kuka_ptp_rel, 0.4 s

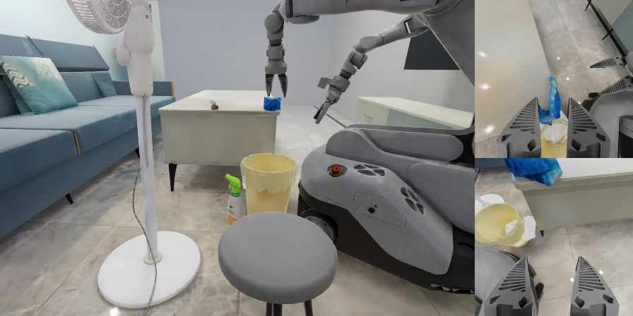R joints 84 -85 -160 -134 101 -38 -28, 426 -234 432, 38 19 -90, 45 -89 0, 119. L joints -37 12 78 -71 -32 72 -55, 589 -81 565, 10 -33 -94, -95 -30 0, 73. Camera -66 1034 687, 59 -73 -35, -77 -64 0

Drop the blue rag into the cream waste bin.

R: GRIP(120.0)
L: PTP_REL {A1 3.99, A2 -2.84, A3 0.02, A4 3.65, A5 1.10, A6 -2.55, A7 3.12}
L: GRIP(64.8)
